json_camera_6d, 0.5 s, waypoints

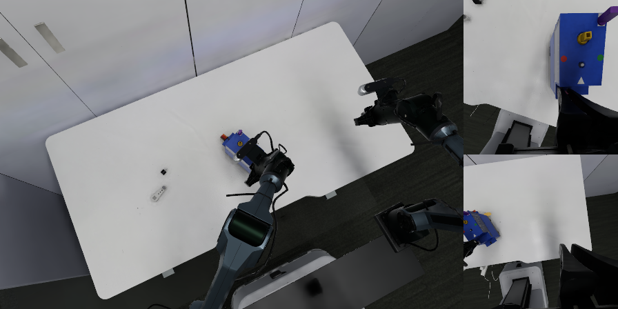R 389 -112 1027, -11 -4 99, 95 -31 9, 16. L 78 43 1155, -21 7 98, 67 -71 20, 6. Camera 1229, 2 -26 -96
{"right": {"position": [0.389, -0.112, 1.027], "rotation": [-0.308, -0.949, -0.070, 0.945, -0.314, 0.092], "gripper": 0.016}, "left": {"position": [0.078, 0.043, 1.155], "rotation": [-0.709, -0.698, -0.100, 0.673, -0.712, 0.198], "gripper": 0.006}}

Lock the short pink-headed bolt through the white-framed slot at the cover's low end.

{"right": {"position": [0.389, -0.112, 1.027], "rotation": [-0.308, -0.949, -0.070, 0.945, -0.314, 0.092], "gripper": 0.017}, "left": {"position": [0.078, 0.046, 1.160], "rotation": [-0.707, -0.700, -0.098, 0.675, -0.710, 0.201], "gripper": 0.000}}
